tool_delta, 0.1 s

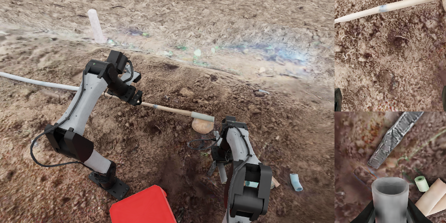R 237 792 393, -2 100 -4, 100 2 2, 27. L -162 584 598, 23 89 39, 86 0 -51, 98. Camera 1254, 0 75 66, 100 0 0

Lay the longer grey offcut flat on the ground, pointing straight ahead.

R495473490499504522494 L500500500500500500501
